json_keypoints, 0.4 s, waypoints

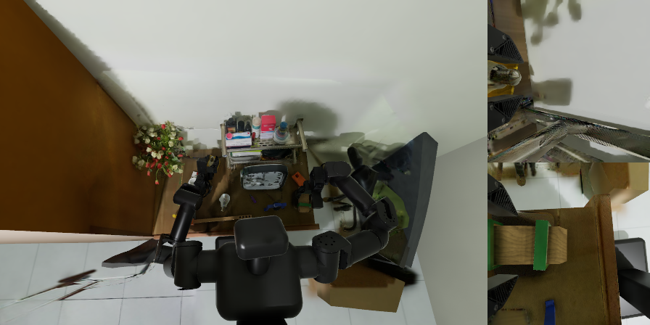R 289 -312 86, -18 3 -98, 10 100 1, 72. L 541 205 91, 82 -19 -54, -20 -98 4, 40. Camera 72 40 1344, 33 -1 -94, -4 -100 0
{"right": {"points": [310.5, -315.4, 204.2, 284.1, -358.0, 85.9, 293.1, -266.2, 86.8]}, "left": {"points": [442.9, 226.8, 155.2, 535.6, 175.1, 91.7, 547.4, 234.0, 89.5]}}

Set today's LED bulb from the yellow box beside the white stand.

{"right": {"points": [310.4, -315.4, 204.1, 283.9, -358.2, 85.8, 292.9, -266.2, 86.6]}, "left": {"points": [444.5, 226.4, 158.8, 541.3, 194.3, 94.9, 545.3, 213.9, 94.1]}}
